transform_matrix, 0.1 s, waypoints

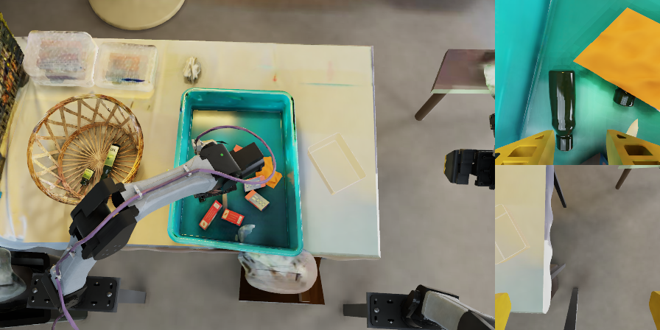R 274 -438 312, 44 3 -90, 3 -100 -2, 93. L 275 103 51, 17 25 -95, 32 -93 -19, 31. Camera -7 -13 1116, 30 2 -95, 6 -100 0
right matrix: 0.896 0.030 0.443 0.274 0.019 -0.999 0.029 -0.438 0.444 -0.018 -0.896 0.312; gripper: 0.093
left matrix: 0.934 0.316 0.168 0.275 0.270 -0.930 0.251 0.103 0.236 -0.189 -0.953 0.051; gripper: 0.031

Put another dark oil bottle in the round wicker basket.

right matrix: 0.896 0.031 0.444 0.274 0.020 -0.999 0.030 -0.438 0.444 -0.018 -0.896 0.312
left matrix: 0.935 0.319 0.154 0.265 0.262 -0.916 0.305 0.112 0.238 -0.245 -0.940 0.052
